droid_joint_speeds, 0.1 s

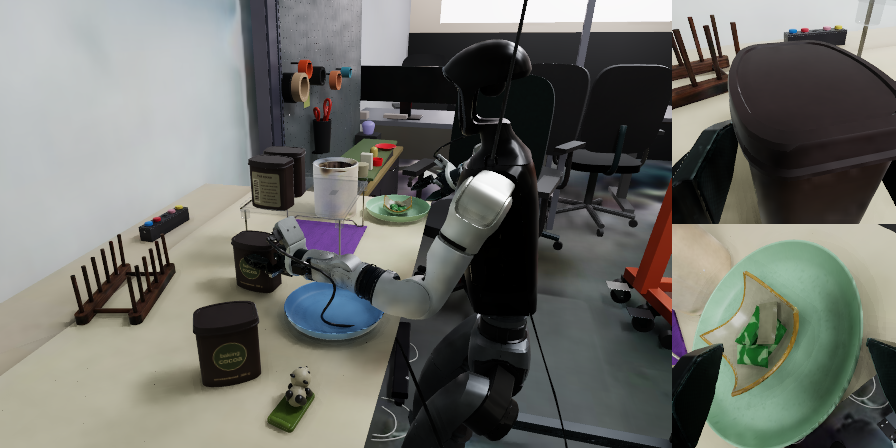R joints 15 -58 -50 33 63 54 30, 190 -470 62, 83 -11 -55, -45 -71 -53, 85. L joints -33 14 -10 12 -16 11 -1, 435 85 80, 94 -31 -12, -31 -95 1, 68. Camera -10 859 506, 31 -87 -38, -94 -34 0

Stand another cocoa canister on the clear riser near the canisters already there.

[0.00, 0.00, 0.00, 0.00, 0.00, 0.00, 0.00, 0.00, -0.04, 0.06, 0.03, -0.33, -0.07, 0.35, 0.05, 0.69]
